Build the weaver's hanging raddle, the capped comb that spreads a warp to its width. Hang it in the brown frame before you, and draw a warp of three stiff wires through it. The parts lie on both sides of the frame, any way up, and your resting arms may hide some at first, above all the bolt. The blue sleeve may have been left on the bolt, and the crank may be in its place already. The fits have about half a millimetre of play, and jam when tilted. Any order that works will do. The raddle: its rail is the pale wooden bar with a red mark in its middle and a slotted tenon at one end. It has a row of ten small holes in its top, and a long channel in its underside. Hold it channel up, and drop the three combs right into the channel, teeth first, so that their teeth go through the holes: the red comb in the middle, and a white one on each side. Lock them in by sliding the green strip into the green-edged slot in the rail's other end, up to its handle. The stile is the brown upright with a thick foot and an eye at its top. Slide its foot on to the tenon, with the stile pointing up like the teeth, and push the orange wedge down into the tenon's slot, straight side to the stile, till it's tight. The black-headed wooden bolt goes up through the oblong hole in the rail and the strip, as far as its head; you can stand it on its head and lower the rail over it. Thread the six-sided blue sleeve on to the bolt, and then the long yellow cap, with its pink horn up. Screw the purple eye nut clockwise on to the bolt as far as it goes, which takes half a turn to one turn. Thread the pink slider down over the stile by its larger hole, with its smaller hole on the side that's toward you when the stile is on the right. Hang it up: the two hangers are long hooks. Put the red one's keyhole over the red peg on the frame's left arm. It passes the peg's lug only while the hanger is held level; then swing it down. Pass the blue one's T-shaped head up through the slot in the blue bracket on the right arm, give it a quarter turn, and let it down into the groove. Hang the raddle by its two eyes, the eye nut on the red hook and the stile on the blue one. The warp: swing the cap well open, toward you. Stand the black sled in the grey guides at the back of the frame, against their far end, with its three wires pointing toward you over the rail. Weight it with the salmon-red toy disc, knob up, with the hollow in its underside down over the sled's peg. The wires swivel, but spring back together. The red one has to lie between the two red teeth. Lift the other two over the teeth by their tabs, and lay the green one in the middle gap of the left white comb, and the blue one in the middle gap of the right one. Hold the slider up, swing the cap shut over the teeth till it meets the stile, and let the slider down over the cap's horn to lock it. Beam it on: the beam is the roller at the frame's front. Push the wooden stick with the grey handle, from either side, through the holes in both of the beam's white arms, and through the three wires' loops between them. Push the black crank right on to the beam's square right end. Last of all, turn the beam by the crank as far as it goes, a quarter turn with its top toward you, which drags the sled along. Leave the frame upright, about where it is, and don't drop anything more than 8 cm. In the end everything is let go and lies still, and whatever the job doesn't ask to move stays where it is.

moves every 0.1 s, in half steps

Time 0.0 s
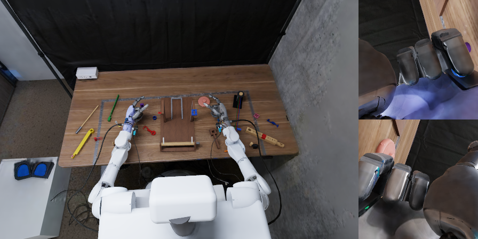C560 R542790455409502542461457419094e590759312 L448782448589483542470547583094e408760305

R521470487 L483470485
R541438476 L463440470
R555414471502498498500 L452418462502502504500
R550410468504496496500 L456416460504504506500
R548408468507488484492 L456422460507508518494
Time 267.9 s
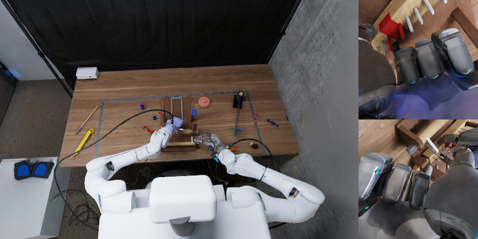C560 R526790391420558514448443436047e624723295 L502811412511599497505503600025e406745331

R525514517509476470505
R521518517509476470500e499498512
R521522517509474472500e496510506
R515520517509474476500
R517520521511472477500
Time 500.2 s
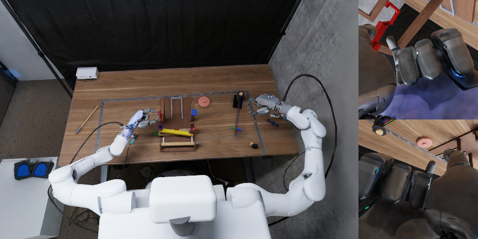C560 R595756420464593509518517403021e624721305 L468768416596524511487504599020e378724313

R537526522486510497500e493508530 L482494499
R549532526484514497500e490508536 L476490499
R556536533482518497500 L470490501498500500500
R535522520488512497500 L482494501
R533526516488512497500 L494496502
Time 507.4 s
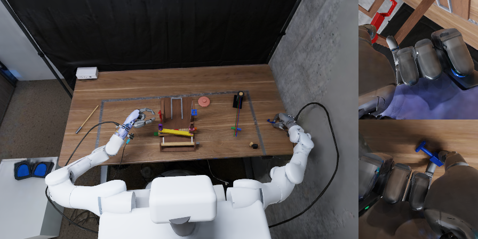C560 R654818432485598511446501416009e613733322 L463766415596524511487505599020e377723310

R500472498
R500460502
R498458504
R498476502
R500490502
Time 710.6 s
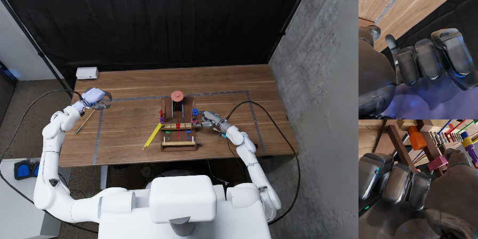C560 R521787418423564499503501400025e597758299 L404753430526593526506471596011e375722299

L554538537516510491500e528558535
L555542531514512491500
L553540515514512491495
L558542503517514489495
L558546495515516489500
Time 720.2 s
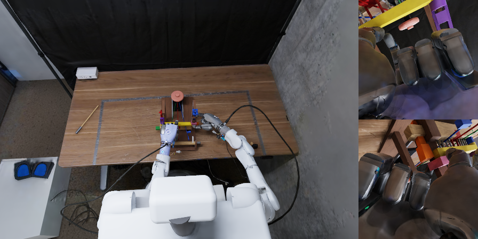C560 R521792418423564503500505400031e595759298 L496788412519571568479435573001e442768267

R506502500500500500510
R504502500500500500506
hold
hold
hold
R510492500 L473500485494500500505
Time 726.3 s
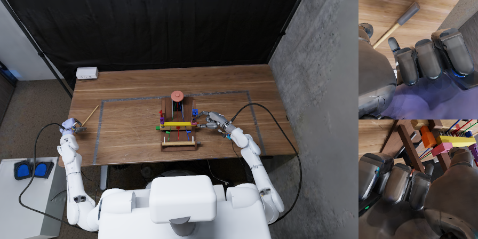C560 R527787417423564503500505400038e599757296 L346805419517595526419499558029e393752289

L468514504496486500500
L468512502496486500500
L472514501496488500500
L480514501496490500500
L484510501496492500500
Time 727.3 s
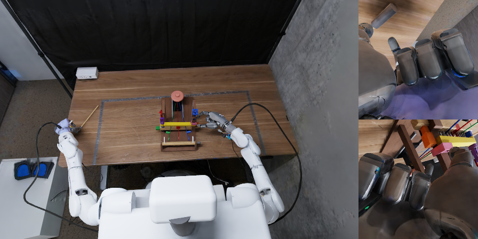C560 R527787417423564503500505400038e599757296 L336809420512596524411500546029e394751296

L496504500
hold
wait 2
L502516504500498500500
L504528506
L506528502
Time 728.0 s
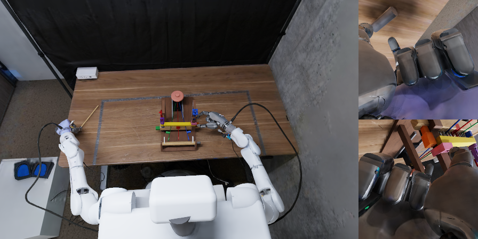C560 R527787417423564503500505400038e599757296 L336812421512596524411500545029e394752298

L504522502498498498500
L502520504
L502520504
L502516502
L504514502
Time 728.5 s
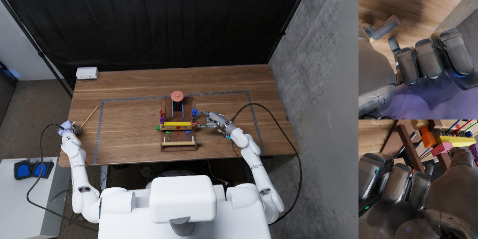C560 R527787417423564503500505400038e599757296 L336816421512597523410501544029e396752300

L504516504
L504514502
L504508504500498500495
L502504508500498500495
L502502506500500500495
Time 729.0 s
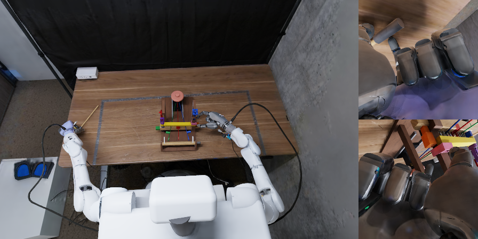C560 R527787417423564503500505400038e599757296 L337818422512596523410501544026e396753301

L500502502500500500495
hold
hold
hold
L500500500500500500479
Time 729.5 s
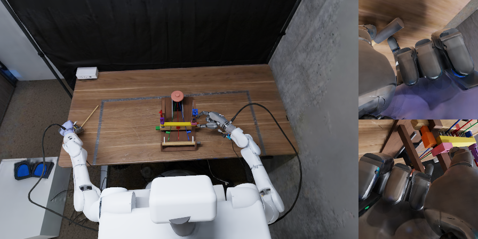C560 R527787417423564503500505400038e599757296 L336818422512597523410501544016e396753301

L502500500500500500479
L502500500500500500491
L500500500500500500491
L500500500500500500491
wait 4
L500486500
L500470500
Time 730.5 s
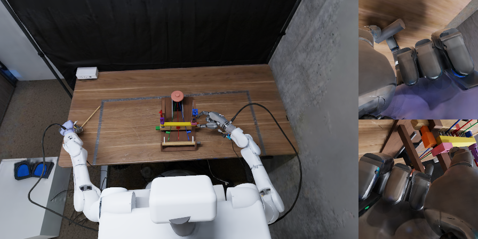C560 R527787417423564503500505400038e599757296 L337818423512597523410501544011e396753301

L498458500
L494454500
L494472500
L494488500
L496498498
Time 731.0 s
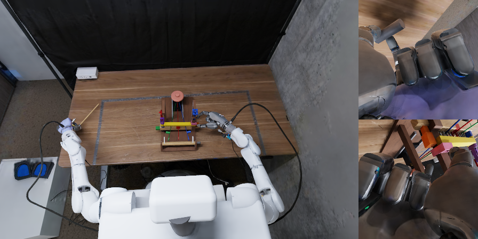C560 R527787417423564503500505400038e599757296 L337811423512597523410501544011e395752300

L496498498
L496498498
L496496498
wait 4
L528498491502510500491
L557496483502520500491
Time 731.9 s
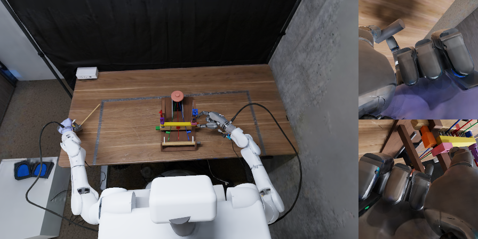C560 R527787417423564503500505400038e599757296 L340811421513596523412500548011e395752297

L569496479502522502491
L567490479502522502491
L569490479502526500491
L565490477502526500491
L563490475502524502491
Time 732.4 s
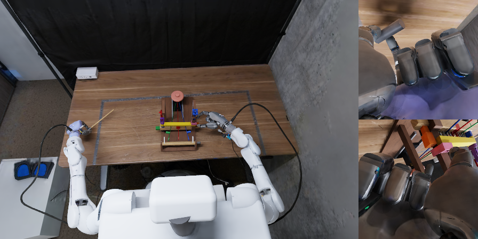C560 R527787417423564503500505400038e599757296 L356809416517596522423499563011e394753285

L567490475502524502491
L567490477504524502491
L567488477504524502491
L567490477502524500491
L567490479502524500491
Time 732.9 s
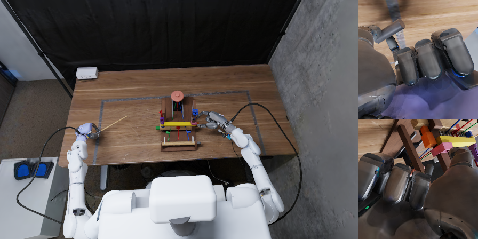C560 R527787417423564503500505400038e599757296 L375807410521596519440497580011e393751274

L565490477502524502491
L567490475502524502491
L567490477502524500491
L567490477504524500491
L567490477504526500491
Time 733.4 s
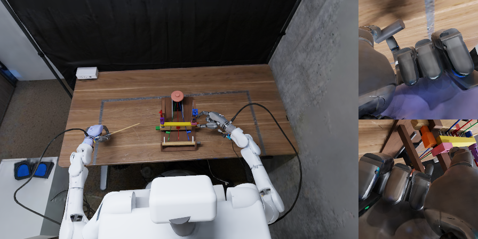C560 R527787417423564503500505400039e599757296 L392804404524596517458495591011e392748268

L567490477502524500491
L565490477502524502491
L569490477502524502491
L563492479502522500491
L543496486502516500491
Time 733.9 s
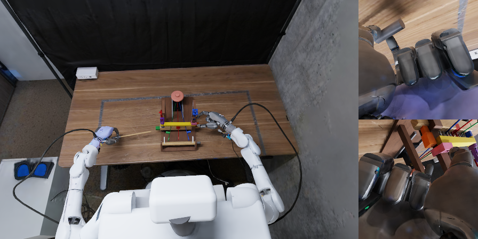C560 R527787417423564503500505400039e599757296 L407802399526596513476493597011e390745266

L535498488500512500491
L535498488500512500491
L537498488502512500491
L531500489502510500491
L524500491500508500491
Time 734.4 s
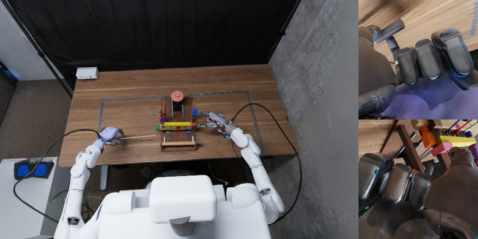C560 R527787417423564503500505400039e599757296 L413801397527596512484492598011e389744265

L520500493500506500491
L518500493500506500491
L518502493500506500491
L518500493500506500491
L518500493500506500491
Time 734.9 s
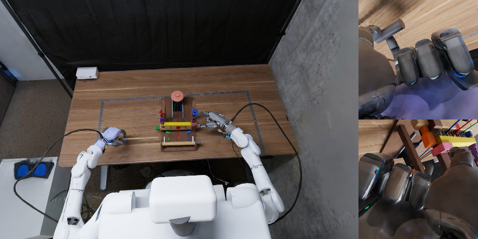C560 R527787417423564503500505400039e599757296 L417800395527596511489491599011e389744265

L512502497
L506502498
L504502498
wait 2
L510502500
L516502501
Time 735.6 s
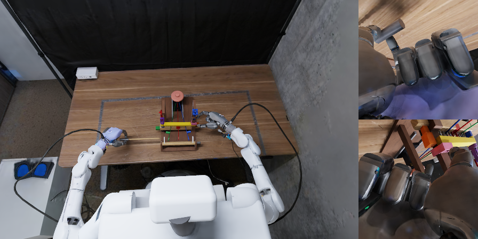C560 R527787417423564503500505400039e599757296 L419800395527596511491492599011e389744265

L518502499
L518502501
L518502501
L518502499502500500491
L512500501
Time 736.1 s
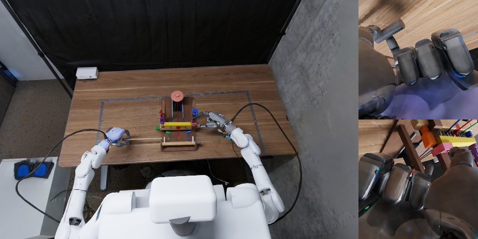C560 R527787417423564503500505400039e599757296 L423801395527596511491491599011e390745265

L508502498
L502502500
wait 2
L504502500496500500491
L506504500492500500491
L506500504490500500491
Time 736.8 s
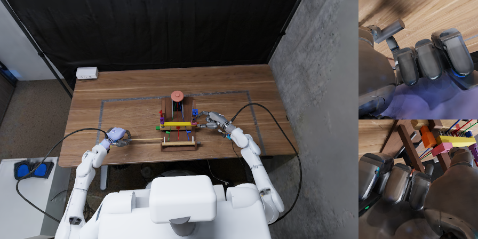C560 R527787417423564503500505400039e599757296 L423801395527596508491495599011e390745266

L506500504490500500491
L504498504
L504498502
hold
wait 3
L506498500
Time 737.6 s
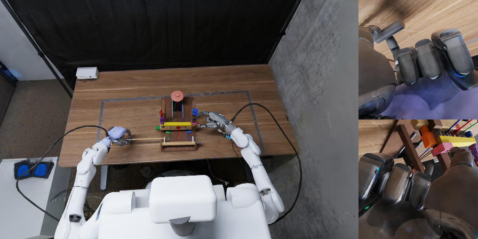C560 R527787417423564503500505400039e599757296 L424801395527596505490498600011e389745268

L508498500502502500491
L512498501
L512500501
L512500501
L512500501
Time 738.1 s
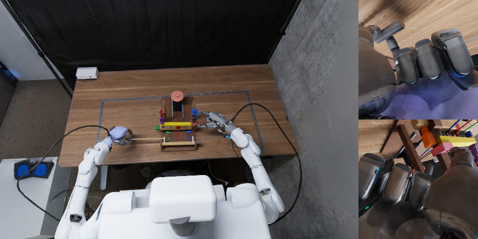C560 R527787417423564503500505400039e599757296 L426801395527596505492497600011e389745268

L516500501
L520500501
L522500501
L524500501
L522500499
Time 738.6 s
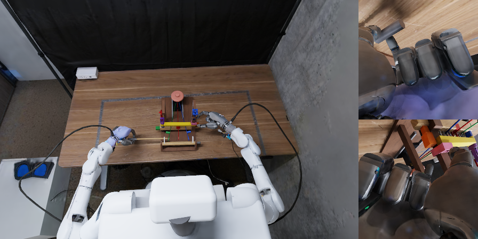C560 R527787417423564503500505400039e599757296 L431801395527596505491497600011e391747268

L520500499
L516502501
L516500501
L516500501
L516500501
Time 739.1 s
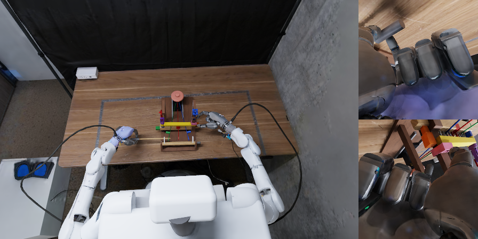C560 R527787417423564503500505400039e599757296 L435801395527596505491497600011e392748268

L510500500
hold
hold
hold
L514500501
L530500499
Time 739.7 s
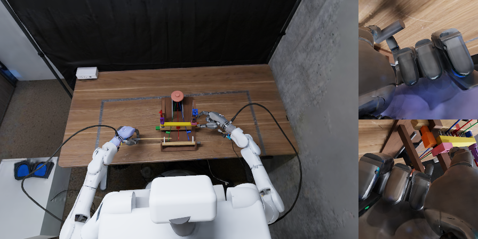C560 R527787417423564503500505400039e599757296 L437801396527596505491497600011e393749269

L540500500502500500491
L542500500
L542500498
L540500498
L540500500
